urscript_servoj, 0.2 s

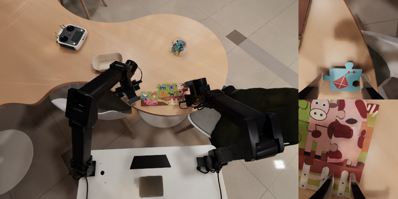R joints 11 91 46 -21 1 1, 331 -242 15, 35 6 -93, 17 -98 0, 23. L joints -29 126 99 -61 0 128, 388 106 17, 0 0 -100, -41 91 0, 54. Camera 11 -4 805, 39 -1 -92, -4 -100 -1
servoj([0.1888, 1.5870, 0.7960, -0.3698, 0.0193, 0.0132]) # right
rq_move(189) # right
servoj([-0.5023, 2.1917, 1.7357, -1.0605, -0.0084, 2.2420]) # left
rq_move(98) # left

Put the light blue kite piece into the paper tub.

rq_move(190) # right
servoj([-0.4816, 2.1886, 1.7970, -1.0934, -0.0184, 2.0986]) # left
rq_move(117) # left
